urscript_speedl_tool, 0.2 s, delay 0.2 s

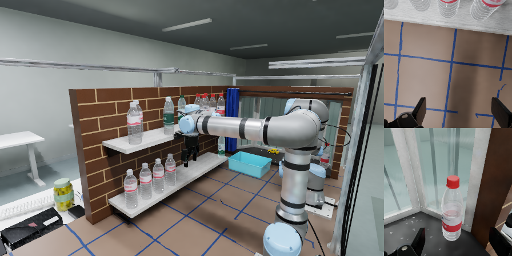R 1033 520 1593, 85 42 33, 36 0 -93, 87. L -9 434 1018, -4 100 7, 52 -4 85, 88. Camera 774, 0 22 97, 100 0 0

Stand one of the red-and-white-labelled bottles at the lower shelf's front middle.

speedl(in_tool([0.001, 0.000, 0.002, 0.00, 0.00, 0.00]), a=5) # right
rq_move(1) # right
speedl(in_tool([0.000, 0.000, 0.000, 0.00, 0.00, 0.00]), a=5) # left
rq_move(0) # left
